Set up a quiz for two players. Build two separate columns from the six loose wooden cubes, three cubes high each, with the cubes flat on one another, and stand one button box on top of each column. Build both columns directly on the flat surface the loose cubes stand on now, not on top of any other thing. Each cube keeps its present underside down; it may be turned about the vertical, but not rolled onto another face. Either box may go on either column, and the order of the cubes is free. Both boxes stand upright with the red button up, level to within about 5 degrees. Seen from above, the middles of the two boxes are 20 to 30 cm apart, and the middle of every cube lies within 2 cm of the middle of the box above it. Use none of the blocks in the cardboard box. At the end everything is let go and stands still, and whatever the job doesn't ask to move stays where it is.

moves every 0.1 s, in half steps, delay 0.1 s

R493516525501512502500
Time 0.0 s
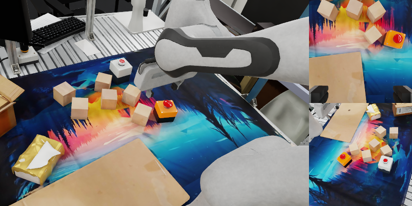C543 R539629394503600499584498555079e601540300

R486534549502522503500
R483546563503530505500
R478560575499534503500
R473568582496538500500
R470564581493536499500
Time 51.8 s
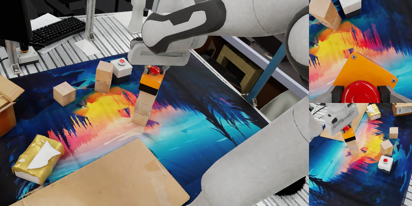C543 R535639427500600500596500526044e584534332

R498446504499500498530
R496402505497498499508
R469396506497492499500
R442410507497484499500
R433442508496482498500
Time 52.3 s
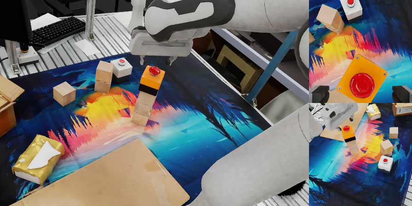C543 R532625428498600502596501528077e586534329

R423494509494480497500
R418532514493478495500
R412558520491478496500
R429556524491482496500
R423560527492482498500
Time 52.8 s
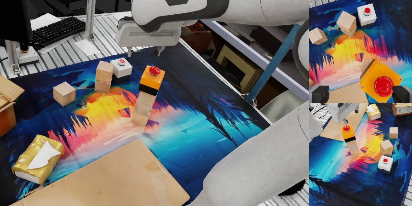C543 R521624428500600503592499538077e584534331

R418562530493482499500
R408564529494480501500
R421554524492484502500
R419558523492484502500
R414560523490484503500
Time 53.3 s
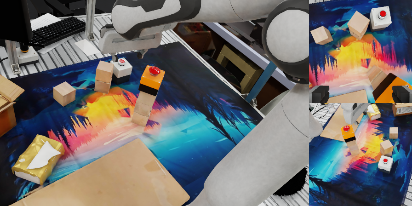C543 R510632430501600504588497547077e575535339

R405566524490482503500
R422556521490484503500
R418562521490484503500
R414564523490482503500
R405568524490482503500
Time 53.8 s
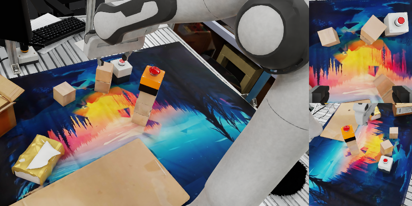C543 R498639432502600504583497555077e567538346

R420560520490486503500
R418564521490484503500
R413568521490484503500
R407572523491482505500
R421564519491486505500
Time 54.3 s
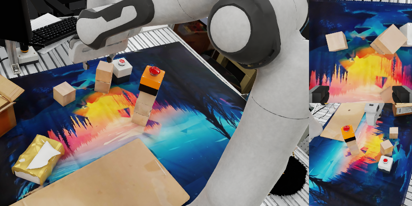C543 R486647434502600504578496563077e558543353

R420568520490484503500
R415570520490482503500
R407574523490480503500
R423566518490486503500
R424574520492486502500
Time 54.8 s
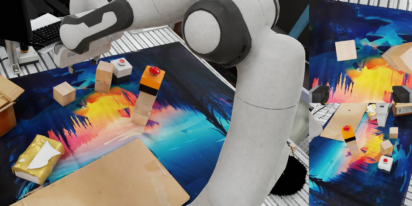C543 R472655436501600503570497571077e549550360

R424582520492484502500
R424586520492482502500
R435578519492484502500
R450580517492488502500
R466576517494492501500
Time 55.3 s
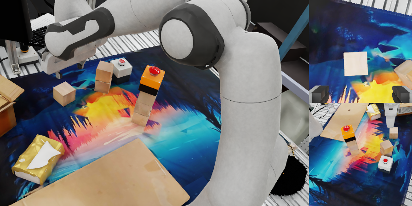C543 R463663437501600503565498576077e542557365

R476572514494494501500
R481568511494494501500
R483562510494496501500
R484556509494496501500
R484552509494496501500
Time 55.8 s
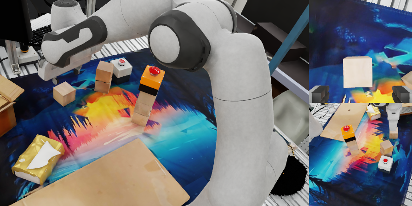C543 R460671438501600502563498577077e538562368

R484548509494496501500
R486548508494496501500
R486550508494496501500
R488544507494496501500
R488540507496496500500
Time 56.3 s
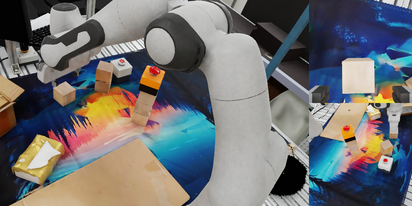C543 R459675438501600502563498578077e537564369

R490534506496496500500
R490532506
R491530508
R492532507
R493532508
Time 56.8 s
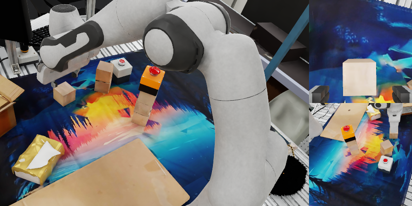C543 R459675438501600502562498578077e536565369

R493532508
R493532508
R493532508
R493532508
R495532507
R494530506
R496522505
R496512505
R498506504
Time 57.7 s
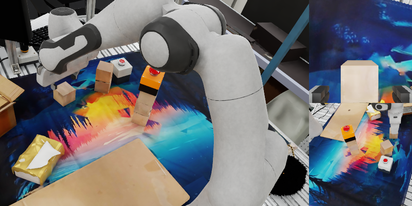C543 R458679438501600501561498579077e535568370

R499504503
R499504503
R501506502
R501506502
R501506502
R501506502
R501506502
R501506502
R500504500
